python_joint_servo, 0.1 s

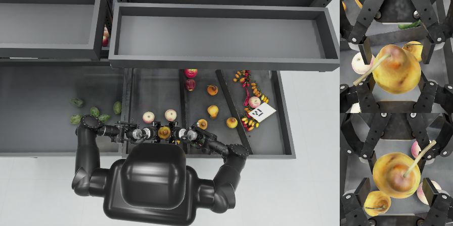R joints 43 -19 12 82 14 -17 -25, 307 -13 182, 15 59 -79, 96 11 27, 84. L joints -62 14 18 -85 -54 17 -8, 309 11 167, 27 -53 -80, -96 -10 -26, 72. Camera 44 -46 1406, 31 2 -95, 11 -99 2
right.servo_j([0.749, -0.329, 0.204, 1.424, 0.245, -0.295, -0.438])
right.gripper.move(0.084)
left.servo_j([-1.078, 0.242, 0.321, -1.492, -0.935, 0.292, -0.138])
left.gripper.move(0.072)

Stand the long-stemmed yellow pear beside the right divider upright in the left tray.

right.servo_j([0.756, -0.437, 0.225, 1.554, 0.272, -0.350, -0.456])
right.gripper.move(0.087)
left.servo_j([-1.078, 0.243, 0.321, -1.492, -0.935, 0.290, -0.138])
left.gripper.move(0.031)
